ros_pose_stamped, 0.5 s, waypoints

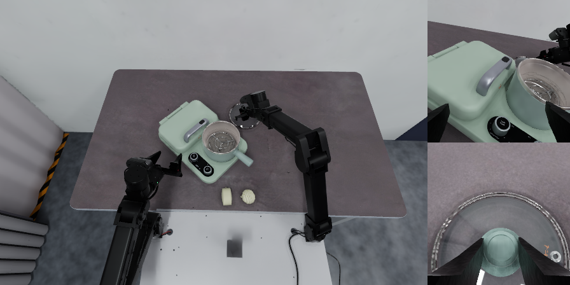R 544 -69 55, 62 29 -73, 42 -91 0, 32. L 227 235 216, 89 -34 -31, -25 -92 29, 88. Camera -117 50 959, 47 3 -88, 2 -100 -2
right_pose: {position: {x: 0.5440, y: -0.0694, z: 0.0546}, orientation: {x: -0.908, y: -0.201, z: -0.359, w: 0.080}}
right_gripper: {position: 0.0315}
left_pose: {position: {x: 0.2273, y: 0.2346, z: 0.2156}, orientation: {x: 0.810, y: -0.023, z: 0.552, w: 0.194}}
left_gripper: {position: 0.0878}

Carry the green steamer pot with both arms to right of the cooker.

right_pose: {position: {x: 0.5422, y: -0.0691, z: 0.0487}, orientation: {x: -0.909, y: -0.205, z: -0.354, w: 0.081}}
right_gripper: {position: 0.0519}
